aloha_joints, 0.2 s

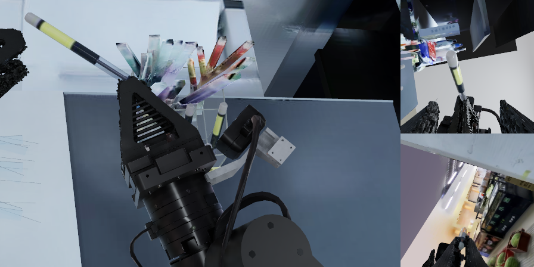R joints 50 68 17 63 28 71, 284 -104 268, 92 35 18, 25 -17 -95, 7. L joints -33 86 40 52 34 -84, 307 -2 279, 38 -92 8, -17 2 98, 50. Camera -8 -2 717, 47 -29 -83, -14 -96 26
[-0.572, 1.505, 0.697, 0.911, 0.592, -1.468, 0.54, 0.869, 1.193, 0.303, 1.098, 0.488, 1.232, 0.07]

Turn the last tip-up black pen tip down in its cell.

[-0.572, 1.505, 0.697, 0.911, 0.592, -1.468, 0.55, 0.877, 1.188, 0.286, 1.158, 0.477, 1.238, 0.00]
